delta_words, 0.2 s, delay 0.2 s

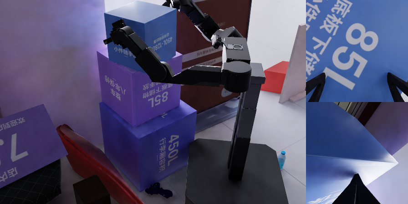R 28 663 1964, -95 14 -28, -31 -57 76, 0. L -149 699 1699, 19 26 95, -41 -86 31, 100. Camera 1825, 0 56 83, 100 0 0

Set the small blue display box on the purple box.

R right 2 down 28 near 27 tipaway 2 ccw 4 L right 26 down 3 away 24 tipaway 1 cw 5 tipleft 2 close 1
